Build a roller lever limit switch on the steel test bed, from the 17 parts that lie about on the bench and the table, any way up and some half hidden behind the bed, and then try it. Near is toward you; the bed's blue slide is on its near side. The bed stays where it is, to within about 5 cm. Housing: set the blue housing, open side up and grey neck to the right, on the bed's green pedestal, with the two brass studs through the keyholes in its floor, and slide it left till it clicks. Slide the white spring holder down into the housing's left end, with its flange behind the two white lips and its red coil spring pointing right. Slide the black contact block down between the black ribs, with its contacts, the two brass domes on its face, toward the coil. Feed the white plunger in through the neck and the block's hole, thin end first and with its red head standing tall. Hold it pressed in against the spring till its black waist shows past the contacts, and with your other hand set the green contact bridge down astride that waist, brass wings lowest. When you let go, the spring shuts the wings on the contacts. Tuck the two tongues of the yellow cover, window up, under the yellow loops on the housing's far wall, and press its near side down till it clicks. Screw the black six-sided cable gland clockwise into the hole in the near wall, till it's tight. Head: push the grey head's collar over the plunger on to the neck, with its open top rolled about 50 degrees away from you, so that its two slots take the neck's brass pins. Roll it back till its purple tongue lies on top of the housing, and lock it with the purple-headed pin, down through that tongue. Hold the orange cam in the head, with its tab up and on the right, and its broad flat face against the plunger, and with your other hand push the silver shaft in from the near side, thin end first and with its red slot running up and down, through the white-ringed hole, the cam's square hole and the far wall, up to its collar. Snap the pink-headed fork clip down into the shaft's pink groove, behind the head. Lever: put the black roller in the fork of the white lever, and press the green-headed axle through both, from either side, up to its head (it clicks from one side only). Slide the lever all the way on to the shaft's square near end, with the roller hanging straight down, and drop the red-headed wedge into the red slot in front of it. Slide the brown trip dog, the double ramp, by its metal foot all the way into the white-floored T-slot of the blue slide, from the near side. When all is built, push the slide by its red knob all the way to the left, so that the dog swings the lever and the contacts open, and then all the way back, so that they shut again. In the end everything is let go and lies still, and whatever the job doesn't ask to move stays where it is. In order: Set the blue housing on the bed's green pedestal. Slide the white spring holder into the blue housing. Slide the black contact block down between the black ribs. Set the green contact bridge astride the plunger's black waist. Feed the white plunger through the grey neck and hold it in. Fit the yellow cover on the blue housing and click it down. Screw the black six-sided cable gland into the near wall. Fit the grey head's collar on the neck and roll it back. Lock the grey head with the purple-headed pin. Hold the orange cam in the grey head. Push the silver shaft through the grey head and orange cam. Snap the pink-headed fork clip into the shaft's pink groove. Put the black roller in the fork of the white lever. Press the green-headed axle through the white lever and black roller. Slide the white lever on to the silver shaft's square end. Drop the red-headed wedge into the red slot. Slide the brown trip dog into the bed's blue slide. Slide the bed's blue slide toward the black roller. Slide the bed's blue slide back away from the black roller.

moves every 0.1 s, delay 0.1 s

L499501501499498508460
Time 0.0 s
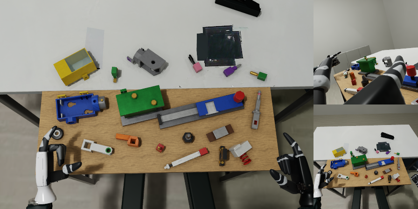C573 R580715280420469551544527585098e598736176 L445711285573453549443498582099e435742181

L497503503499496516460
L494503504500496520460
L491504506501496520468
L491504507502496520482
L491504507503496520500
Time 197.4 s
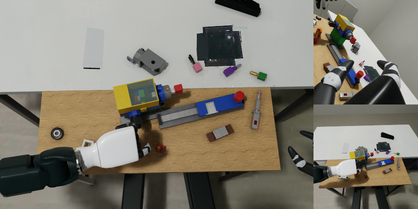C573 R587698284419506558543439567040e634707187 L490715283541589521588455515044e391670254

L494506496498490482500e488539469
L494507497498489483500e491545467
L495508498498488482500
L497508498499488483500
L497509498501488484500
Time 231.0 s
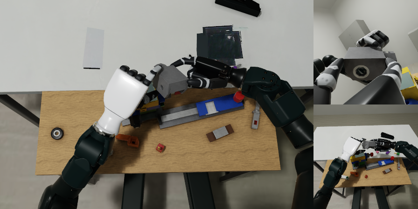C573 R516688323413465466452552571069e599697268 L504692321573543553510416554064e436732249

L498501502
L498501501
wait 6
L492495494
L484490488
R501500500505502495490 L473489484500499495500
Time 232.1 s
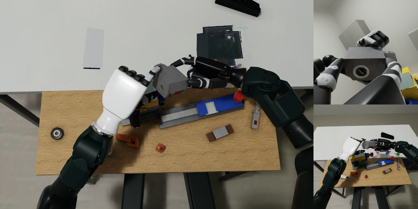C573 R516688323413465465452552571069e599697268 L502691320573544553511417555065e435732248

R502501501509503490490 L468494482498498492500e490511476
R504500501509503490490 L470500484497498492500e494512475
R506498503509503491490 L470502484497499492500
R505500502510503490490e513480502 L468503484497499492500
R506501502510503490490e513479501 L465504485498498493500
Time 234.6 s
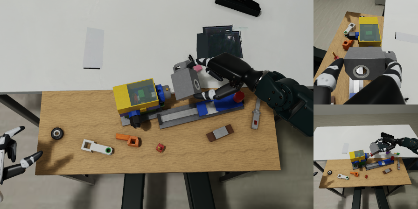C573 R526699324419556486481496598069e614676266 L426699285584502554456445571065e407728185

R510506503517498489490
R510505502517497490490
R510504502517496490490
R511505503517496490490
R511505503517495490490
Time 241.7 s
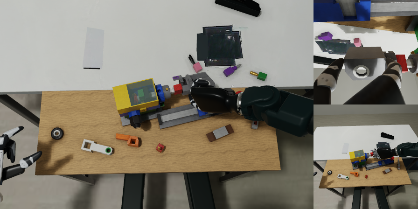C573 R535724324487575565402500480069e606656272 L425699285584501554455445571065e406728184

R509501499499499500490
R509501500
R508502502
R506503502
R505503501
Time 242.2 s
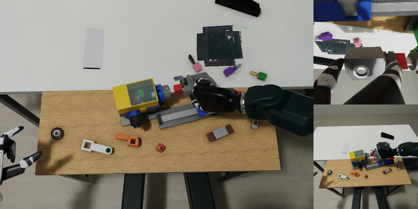C573 R536723324485576564402498479069e607656271 L425699285584501554455445571065e406728184

R505503500
R504503500
R503502501
R502501501
hold
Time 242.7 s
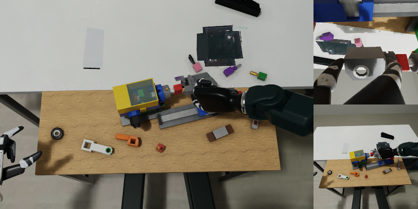C573 R537723324485576564402499479069e607656271 L425699285584501554455445571065e406728184

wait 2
R498500498499499500490
R496500496498499500490
R495499496
R495499497
R495499498
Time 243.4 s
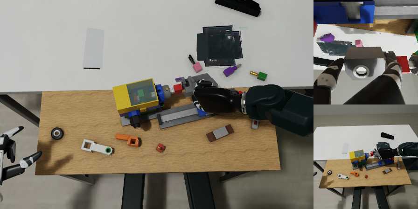C573 R537724323486577563402500478069e607656271 L425699285584501554455445571065e406728184

R494499499
R494499499
R493498499
R493498499
R493498499
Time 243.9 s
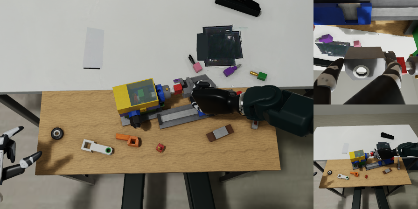C573 R536724323486577562402500478069e606656272 L425699285584501554455445571066e406728184

R493498499
R493498498e494495503
R492498498e494495503
R489496498
R489496498
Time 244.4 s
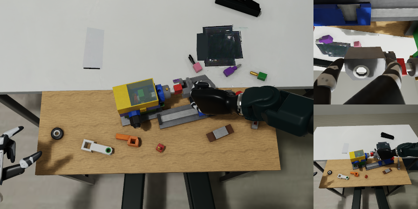C573 R535725323487577563402501479069e605655272 L425699285584501554455445571066e406728184

R487497497
R500500500500500500490
R500500500
hold
R497498500
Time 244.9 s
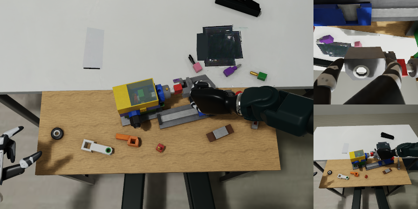C573 R535725323488577563402501480069e605655272 L425699285584501554455445571066e406728184

R497499499
R500498500
R502498502
R504496503501499502490
R505495504502499503490
R506495504502499503490
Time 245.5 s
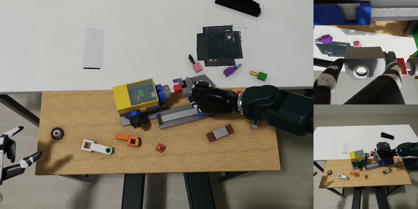C573 R536724323486577563402500478069e605655272 L425699285584501554455445571066e406728184

R504497503
R503498502
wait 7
R497502499499500499490
R495503498498499498490
R496504498
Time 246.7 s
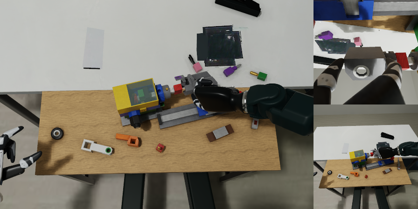C573 R537723324484576564403499478069e607654271 L425699285584501554455445571066e406728184

R495503498
R496502498
R496502498
R496502498
R495501498
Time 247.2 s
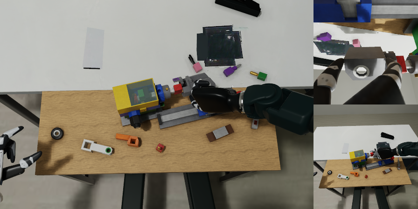C573 R535724324485576563403500477069e605655272 L425699285584501554455445571066e406728184

R494501497
R493501496
R492500496
R492499495
R491498494499500501490
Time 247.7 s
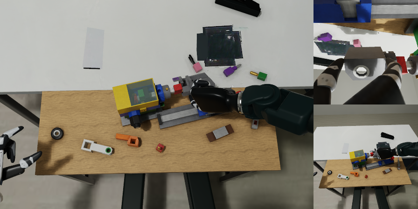C573 R535724324486576563402500478069e605655272 L425699285584501554455445571066e406728184

R500500500500500500490
R500500500
hold
R498500499
R498500499
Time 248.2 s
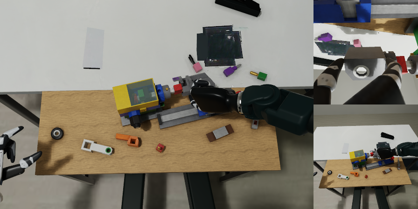C573 R535724324487576563402500479069e605655272 L425699285584501554455445571066e406728184

R501500500
R504500501500501500490
R505500501
R506499500
R508499499501500501490
R506499499
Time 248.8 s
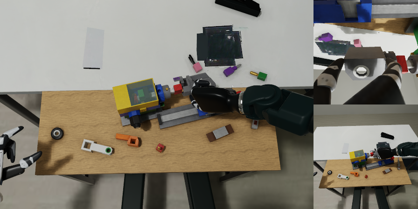C573 R536724324486576564402500479069e606654272 L425699285584501554455445571066e406728184

R505501500
R503501500
R502501500
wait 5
R498501499498500499490
R496502497497500499490
R495502497
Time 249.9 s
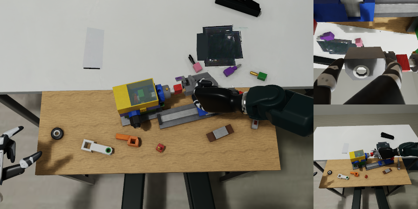C573 R537723324486575564402500479069e607654271 L425699285584501554455445571066e406728184

R493501497
R494500497
R494500498
R494500499
R494499499
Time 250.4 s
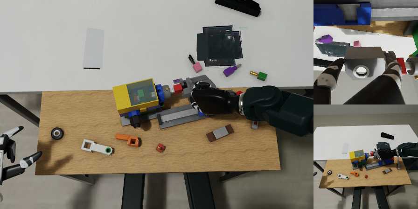C573 R536725323486577562402500478069e606655272 L425699285584501554455445571066e406728184

R494499499
R493498498
R492498498
R491498497
R490498497
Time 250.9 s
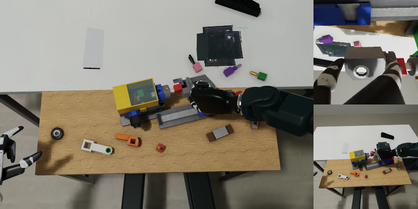C573 R535725323488577563402501480069e605655272 L425699285584501554455445571066e406728184

R500500500500500500490
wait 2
R498500499
R500499500
R503499502
R505499503
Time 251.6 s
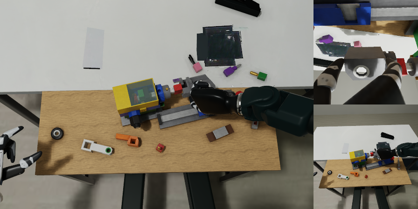C573 R535725323487577562402500480069e605655272 L425699285584501554455445571066e406728184

R505497503501500500490
R507496504502500501490
R507496504
R505498503
R503499502
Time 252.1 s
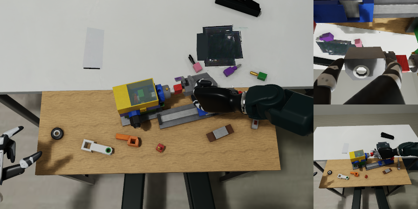C573 R537723324486576563402499479069e607654271 L425699285584501554455445571066e406728184

hold
hold
R510499503504499501490
R519499505507497502490
R525501505510496503490
R528503505513496503490
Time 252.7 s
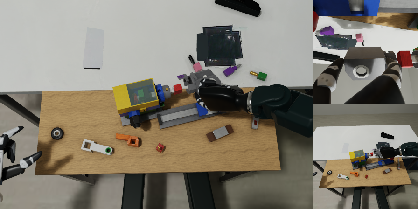C573 R540722326481570569403499474069e610655269 L425699285584501554455445571066e406728184

R528504503514496504490
R528506501514496504490
R528507501513496504490
R525508501512496504490
R519507501508498502490
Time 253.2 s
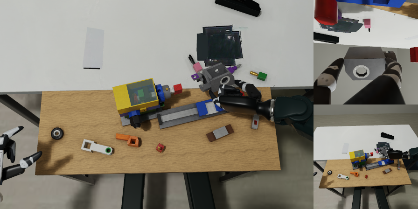C573 R550721327468547582407501463069e619661263 L425699285584501554455445571066e406728184

R515506500506499502490e513521488
R511504500507498502490e513523487
R514508499506499503490
R515513497504499501490
R512510498506497502490
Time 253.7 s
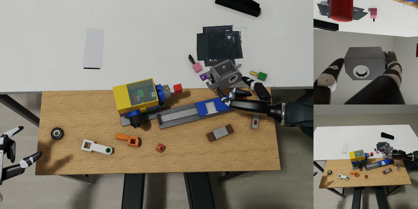C573 R555721328462533586409503459069e623669258 L425699285584501554455445571066e406728184

R510504500510496503490e507526489
R509503501509497503490e506529488
R508512497
R505516495
R500508497
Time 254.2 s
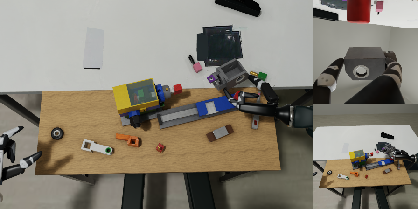C573 R559721328457521588411506455069e626677255 L425699285584501554455445571066e406728184

hold
hold
hold
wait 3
R497500500493503498490
R493500499486506496490
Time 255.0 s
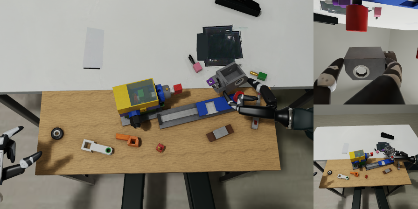C573 R559724328458524587411505455069e626678255 L425699285584501554455445571066e406728184

R487495499485506495490
R484490500486506495490e496485507
R482490500485506495490e493487509
R481493498484507496490
R479496497485506495490
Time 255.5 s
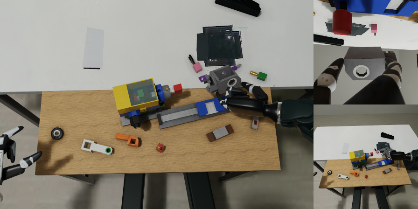C573 R554724327472552580406501466069e624672258 L425699285584501554455445571066e406728184

R476494498485505496490
R475493498486504496490
R478494499489504496490
R482494500492503497490
R488496500496501498490e485481511
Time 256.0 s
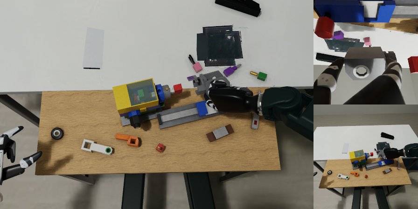C573 R545724325484573566403500476069e617666265 L425699285584501554455445571066e406728184

R491497500498500499490e488480509
R492493503
R488489504501501500490
R491496501
R491499498498500499490
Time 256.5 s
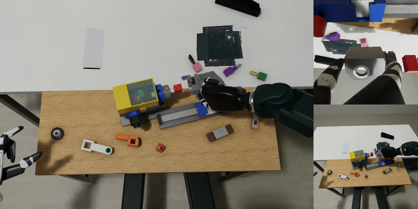C573 R541723325486576564402500478069e612661268 L425699285584501554455445571066e406728184

R494500498e492487505
R497499500e494488503
R498495502
R497493502
R499498500
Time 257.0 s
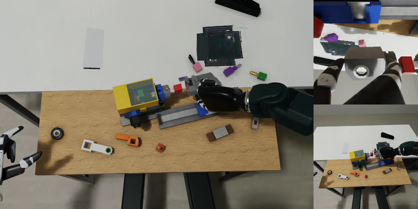C573 R540724324487577562402501478069e610658270 L425699285584501554455445571066e406728184

hold
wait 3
R497500499501500501490
R494500499
R495501498
R495501499501501501490
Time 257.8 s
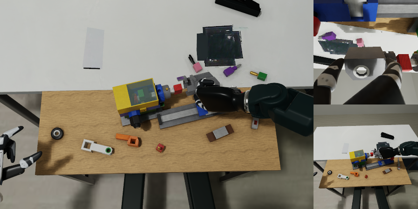C573 R538723324486576563403500478069e609658270 L425699285584501554455445571066e406728184

R493501498e496496502
R495501498e495494503
R496500499
R495496501
R495498500
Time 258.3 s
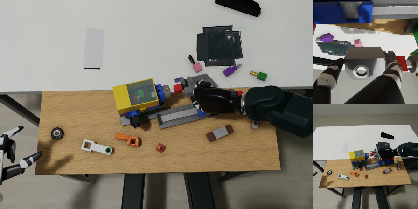C573 R536723323485576563402499478069e608657271 L425699285584501554455445571066e406728184

R495500499
R496499500
R496499500
R495499499
R494499499
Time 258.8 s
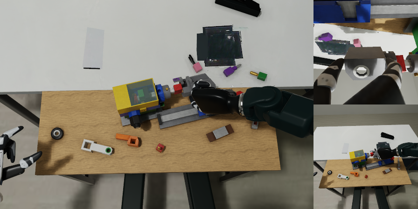C573 R535723323486576564402500479069e607657271 L425699285584501554455445571066e406728184

R493499498
R492499498e494495503
R500500500500500500490
R500500500
hold
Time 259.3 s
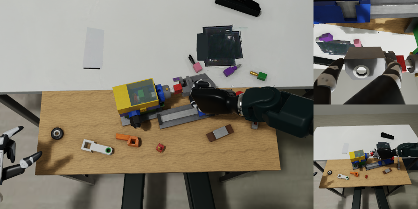C573 R535724323487576564402500480069e607656271 L425699285584501554455445571066e406728184

hold
R502500500
R504500501
R507500502
R508499503500499501490
R507500502
R506501502
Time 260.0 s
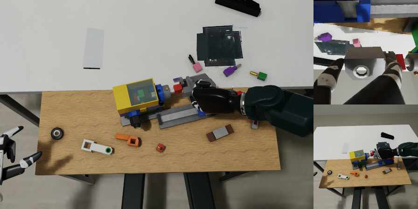C573 R536723323484576563402498478069e607655271 L425699285584501554455445571066e406728184

R503501501
R502501501
R502501501
R502501501
hold
hold
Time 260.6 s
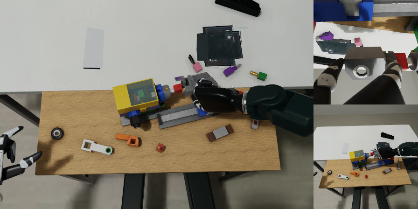C573 R537723324485576564402499478069e608655271 L425699285584501554455445571066e406728184

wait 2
R497500499499499500490
R494500498497499499490
R493501498497499499490
R492501497
R493499497
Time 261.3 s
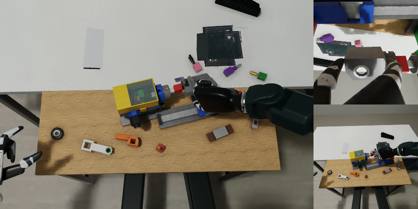C573 R537724323485577562402499478069e607655271 L425699285584501554455445571067e406728184

R494499498
R494499498
R494499498
R494499498
R493499497
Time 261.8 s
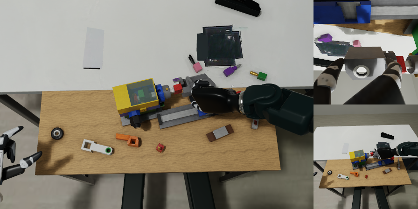C573 R536724323486577562402500478069e606655272 L425699285584501554455445571067e406728184

R492499496e494494503
R491499496e493494503
R489497496
R489497496
R500500500500500500490
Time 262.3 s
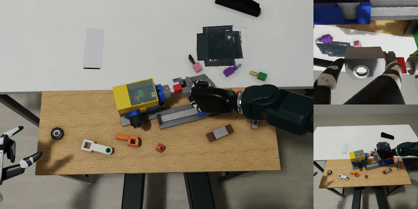C573 R535724323487577562402501479069e605654272 L425699285584501554455445571067e406728184

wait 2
R497499499
R497499499
R500499499
R502500500
R505498501502499502490
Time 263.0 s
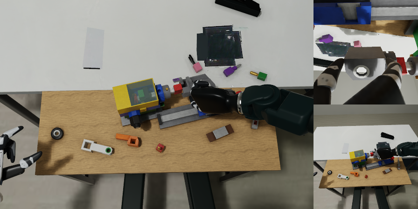C573 R535724323487577562402500479069e605654272 L425699285584501554455445571067e406728184

R506497501503499503490
R506498500
R505500500
R502500500
hold
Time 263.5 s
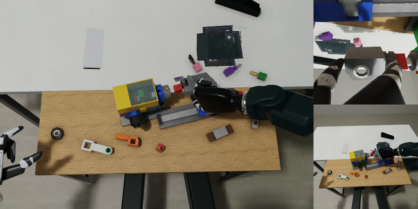C573 R536723324484575564403498478069e607654271 L425699285584501554455445571067e406728184

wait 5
R498500500
R495501499499500500490
R495501498
R495501498498501499490
R497501498
R498501499
hold
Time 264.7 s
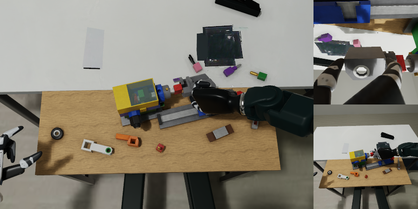C573 R536724323485576563402499478069e606654272 L425699285584501554455445571067e406728184

hold
hold
hold
R499499501
R498499501
R497499500
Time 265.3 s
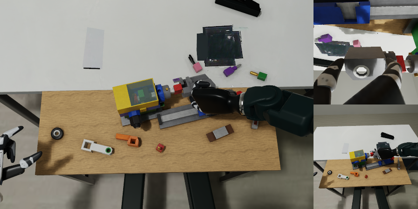C573 R535724323485577562402499479069e606654272 L425699285584501554455445571067e406728184

R496499499
R496499499
R495499498
R494499498
R493499498
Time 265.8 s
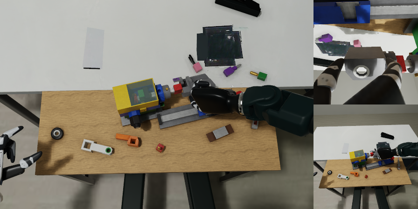C573 R535724323486577563402499479069e606654272 L425699285584501554455445571067e406728184

R500500500500500500490
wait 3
R501498500
R503497501
R502497500
R500498499
R499499499
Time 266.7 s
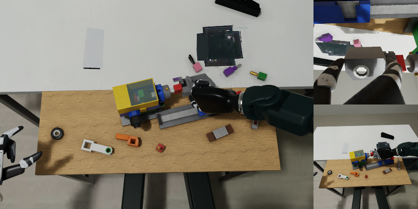C573 R535723323486577563402499479069e606654272 L425699285584501554455445571067e406728184

R498500499
R498500499
R498500499
R497499499
R497499499
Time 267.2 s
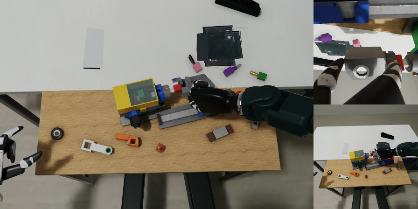C573 R535723323486577563402499479069e605654272 L425699285584501554455445571067e406728184

R497500499
R497500500
R497500500
R497500499
hold
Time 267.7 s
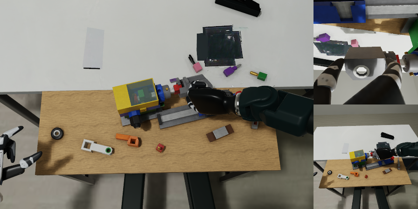C573 R533723322486577563402499479069e605654272 L425699285584501554455445571067e406728184

hold
hold
hold
R498500500
R496501499
R494501499501500500490
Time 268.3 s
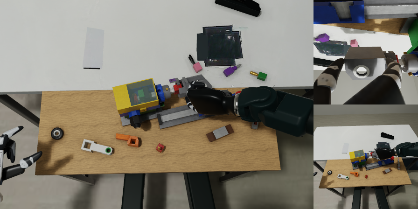C573 R533723322486577563402499479069e604654273 L425699285584501554455445571067e406728184

R493500498
R493500498501499500490
R492500498
R492500498502499500490
R492500498
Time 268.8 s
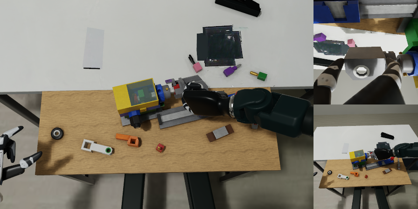C573 R530723322486576563402500480069e603654274 L425699285584501554455445571067e406728184

R494500498
R495500499
R496500499
R496500499
R496500499
